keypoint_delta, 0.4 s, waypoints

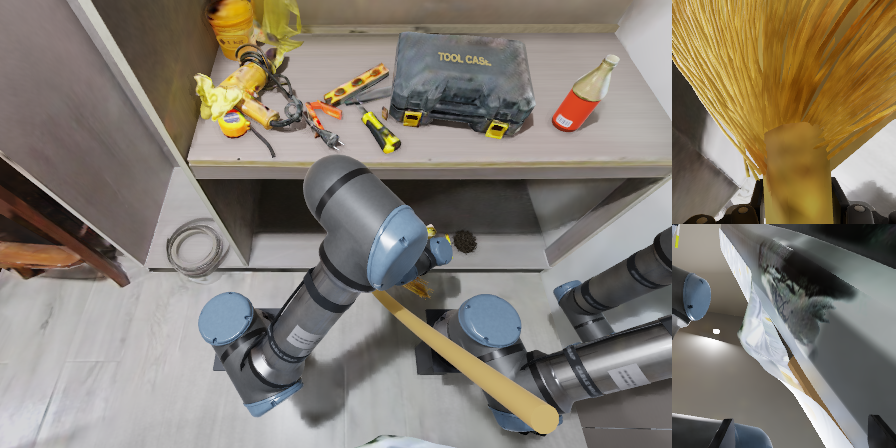R 397 915 19, -85 -29 -45, 34 34 -87, 88. L 82 1070 460, -60 77 21, 38 51 -77, 45. Camera 622, -1 87 50, 100 1 0

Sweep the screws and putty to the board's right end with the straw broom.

R500500500500500500500500500 L522519514486480534517521473
